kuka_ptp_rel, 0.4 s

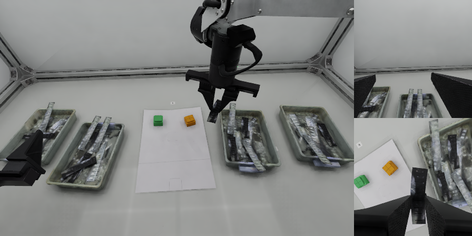R joints 25 119 106 -77 0 52, 363 -124 141, -1 0 -100, -45 -89 1, 21. L joints -2 1 1 1 1 0, 240 284 206, 100 -5 0, -5 -100 1, 88. Camera 35 -21 456, 69 0 -73, -3 -100 -3

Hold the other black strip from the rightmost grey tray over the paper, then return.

R: PTP_REL {A1 6.01, A2 4.06, A3 8.41, A4 -4.14, A5 -0.25, A6 -3.48}
R: GRIP(10.3)
